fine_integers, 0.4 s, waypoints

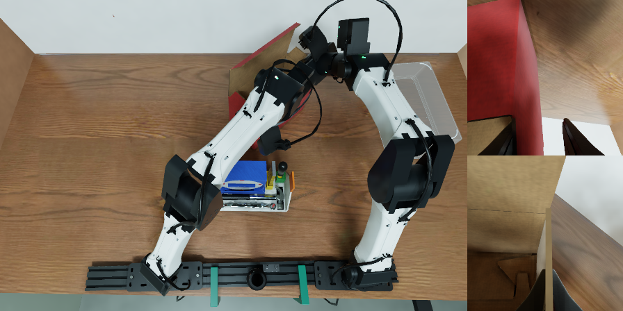R 570 -137 187, 62 43 -66, 65 -75 12, 2. L 387 23 183, 35 30 -89, -52 85 8, 34. Camera 32 53 820, 37 2 -93, 0 -100 -2
57022,-13732,18700,-25107,-10224,-11932,249,38737,2322,18313,-7071,26061,2831,3398

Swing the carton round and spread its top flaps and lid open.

57230,-13785,18363,-25331,-9851,-11866,0,36765,7360,23641,-8291,24797,2272,2111
